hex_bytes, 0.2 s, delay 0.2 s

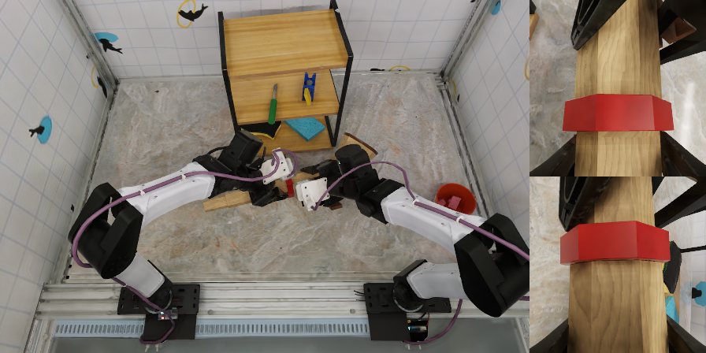R 77 829 455, -63 61 48, -17 -71 68, 54. L 8 831 433, 65 74 16, 26 -2 -97, 51. Camera 951, -3 87 49, 100 4 0

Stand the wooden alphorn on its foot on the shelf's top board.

7F27F77FD8077E580D9327DF81774A7E17D4805250
